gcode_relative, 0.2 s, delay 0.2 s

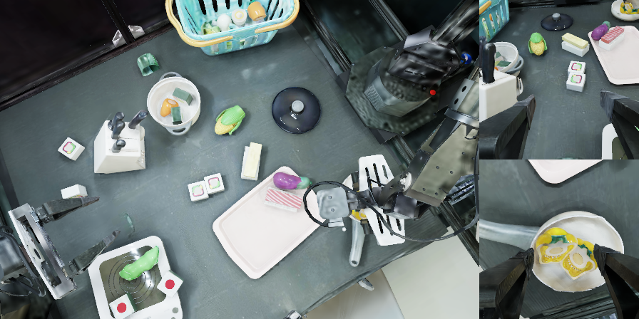R -178 -251 68, 1 2 -100, 93 -37 0, 54. L 26 176 164, 9 -95 -29, -100 -8 -4, 60. Camera -112 -10 700, 21 -11 -97, -49 -87 0

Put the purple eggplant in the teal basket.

T1 G91 G1 X23.8 Y10.2 Z-0.4 A3.7 B-1.6 C0.2 S43.1
